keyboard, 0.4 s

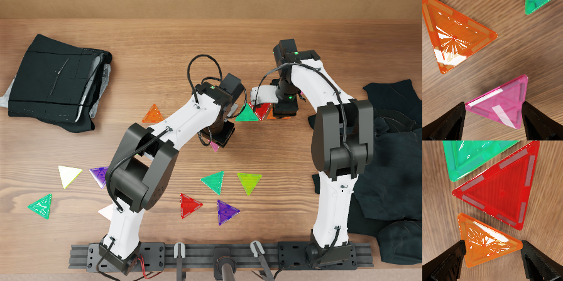R 210 881 405, 0 100 -1, -3 1 100, 62. L 6 869 309, 0 100 1, 87 0 -50, 62. Camera 899, 0 95 32, 100 0 0

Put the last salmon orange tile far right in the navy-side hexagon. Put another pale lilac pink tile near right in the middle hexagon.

R> a2 x6 L> a1 f4 x6
